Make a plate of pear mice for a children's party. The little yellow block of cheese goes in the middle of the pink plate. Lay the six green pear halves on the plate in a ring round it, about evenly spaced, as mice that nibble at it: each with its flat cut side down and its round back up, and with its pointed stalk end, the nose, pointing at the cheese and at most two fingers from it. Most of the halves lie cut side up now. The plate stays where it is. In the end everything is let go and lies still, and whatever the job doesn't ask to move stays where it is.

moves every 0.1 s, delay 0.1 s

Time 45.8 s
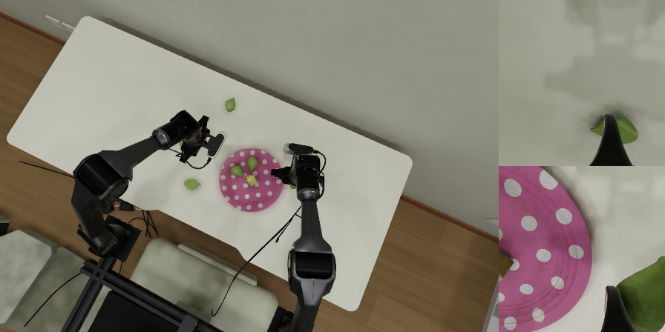C580 R525754281498600494600501494035 L448753318498600502452501412046

R426501478497477501500 L467509521499503498500
R439509480496481500500 L474511516498502499500
R449513482496484500500 L479513512
R463514486496488500500 L485514507497501501500
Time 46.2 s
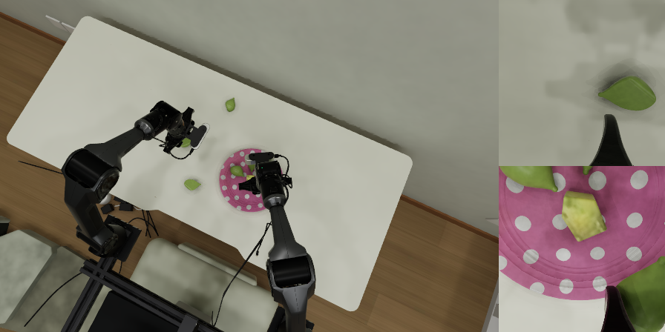C580 R504756276499600491599502516035 L439756324499600501451501413046

R474516488496491500500 L489513505497501501500
R486512491497495500500 L494509502
R493507494498498500500 L499504501
R497503496 L502501501
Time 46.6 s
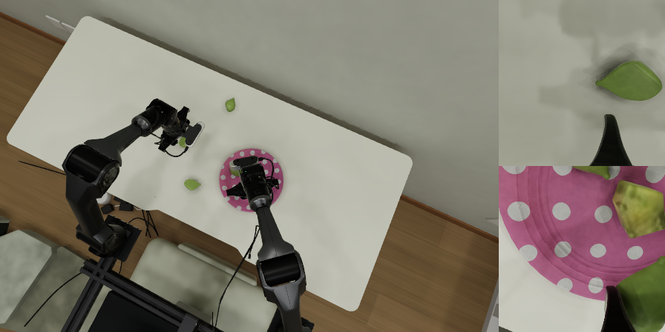C580 R500759274500599489598502520035 L436758324498600499450498413046

R497503496 L502501500
R497503495 L502501500
R497503495 L503501500
R498502496 L502501500
R498502497
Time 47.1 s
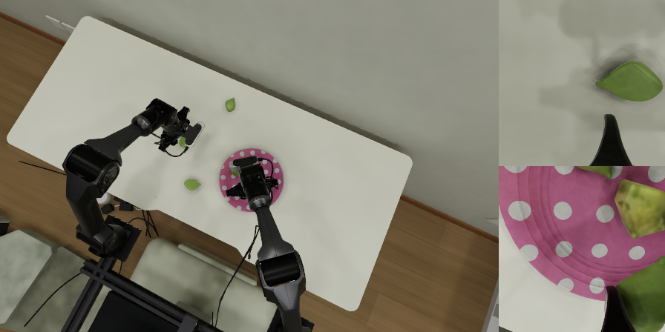C580 R500759274500599489598502521035 L436759324498600499450498413046

R499501498
hold
hold
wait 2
R497514498501499501500 L500500500500500500534
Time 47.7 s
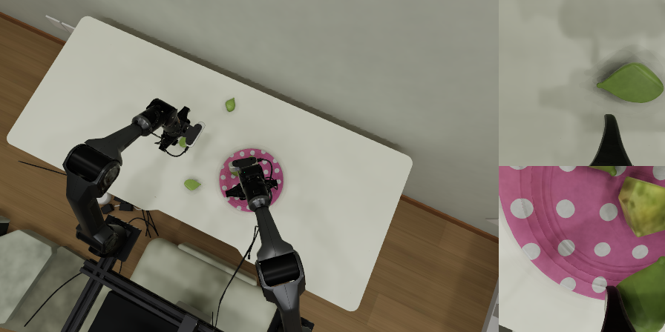C580 R500760273500599488598502521035 L436759324499600499450498413053

R494528495502498502500 L500500500500500500534
R494535497502498502500 L504515498500499500520
R495534499502498502500 L508530496500497500500
R498524502 L508536495
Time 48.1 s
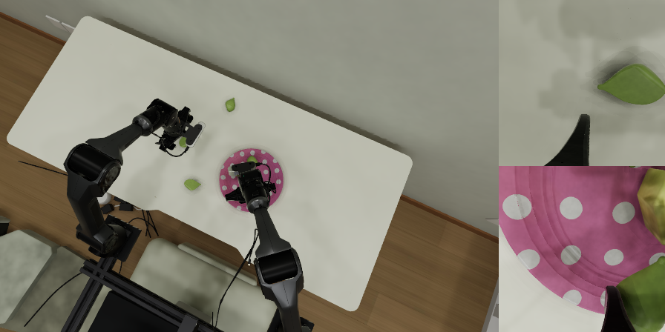C580 R498770271499599488597504522035 L437762325499600499451499413080

R499517503 L506537494
R499508503 L502528496
R500503503 L501520497
R500500502 L500511497
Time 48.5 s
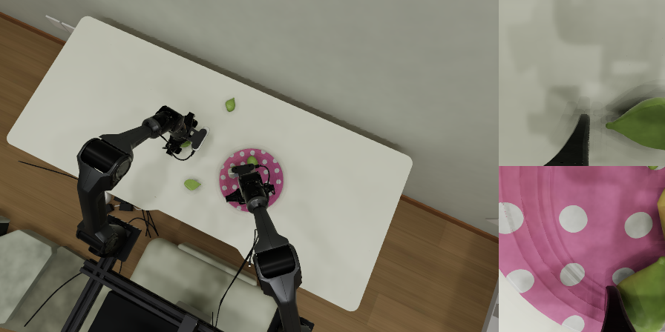C580 R498774271498599489597504523035 L439773324499600499452499412080

R500500502 L499506497
R500500502 L499503496
R500500502 L499502496
L499502496
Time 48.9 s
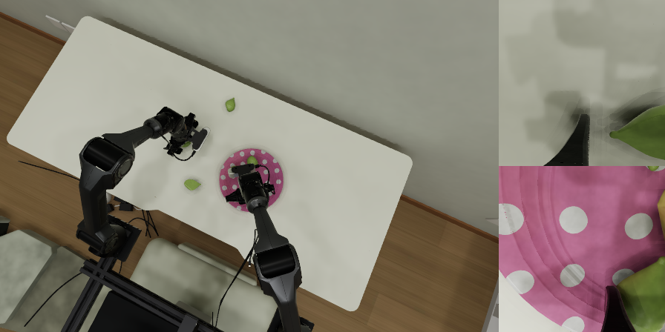C580 R498774272498599489597504523035 L439773324499600499452499412080

L499502496
L499502497
L499501498
hold
